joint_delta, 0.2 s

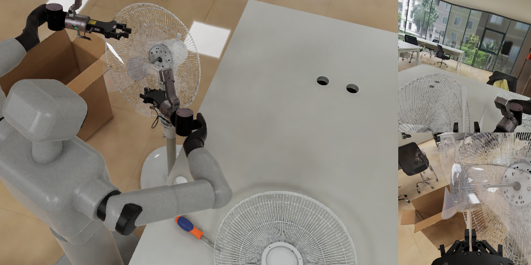R joints 63 25 -87 -77 77 5 16, 501 136 169, 30 91 -28, 89 -37 -25, 2. L joints -58 63 52 -68 -77 20 -61, 552 255 351, 43 -90 -10, -85 -44 29, 27. Camera -286 -682 1505, 46 34 -82, 59 -80 0

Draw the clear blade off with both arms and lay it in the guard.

R500500500500500500500498 L485560477449472539501518
